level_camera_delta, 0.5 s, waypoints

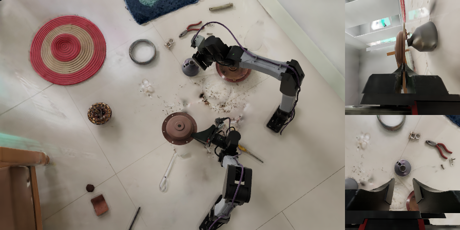R 137 1237 542, -60 72 35, 50 0 86, 55. L 109 1285 170, -86 13 49, 2 98 -22, 4. Camera 1391, 0 98 21, 100 0 0

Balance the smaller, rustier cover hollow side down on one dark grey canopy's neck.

R500500500500500500501 L495489513519499497496
